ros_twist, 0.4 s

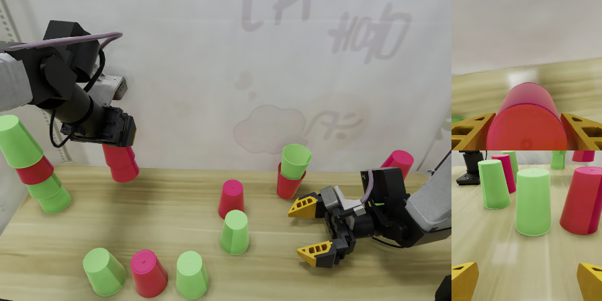R 185 -114 45, 0 98 -19, 100 0 -2, 75. L 340 247 165, 48 -9 -87, -19 -98 0, 47. Camera -84 56 544, 70 -6 -71, -6 -100 2

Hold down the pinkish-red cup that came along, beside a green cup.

right_twist: {linear: {x: 0.000, y: 0.000, z: 0.000}, angular: {x: 0.00, y: 0.00, z: 0.00}}
right_gripper: {position: 0.076}
left_twist: {linear: {x: -0.042, y: -0.084, z: 0.072}, angular: {x: -0.02, y: -0.01, z: -0.31}}
left_gripper: {position: 0.037}
